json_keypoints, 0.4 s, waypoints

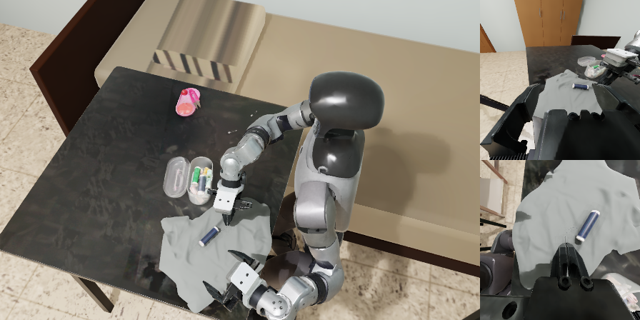R 199 117 50, -8 52 -85, 100 9 -4, 1. L 164 275 141, 89 -38 -26, -37 -92 9, 81. Camera 17 590 1054, 17 -55 -82, -95 -30 0
{"right": {"points": [208.7, 55.3, 152.7, 189.0, 116.1, 50.6, 210.0, 118.0, 49.9]}, "left": {"points": [57.8, 320.6, 172.1, 145.3, 228.0, 144.9, 183.0, 321.7, 136.2]}}

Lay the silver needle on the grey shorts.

{"right": {"points": [207.4, 63.1, 139.5, 180.8, 123.7, 37.6, 218.7, 127.6, 37.2]}}
